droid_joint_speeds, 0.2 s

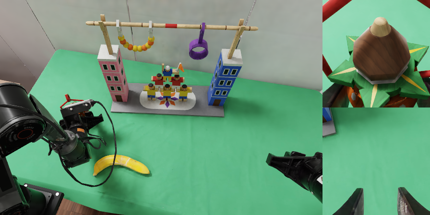R joints -5 42 -44 -1 57 2, 210 -331 257, 61 -6 -79, -11 -99 -2, 30. L joints -39 115 -21 -72 -61 1, 303 301 54, 73 48 -49, 54 -84 -2, 57. Camera 10 -66 724, 49 11 -86, 21 -98 0

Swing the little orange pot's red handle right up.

[0.01, -0.04, 0.00, 0.00, 0.00, 0.01, 0.70, -0.05, 0.22, -0.33, -0.56, -0.06, 0.09, 0.84]
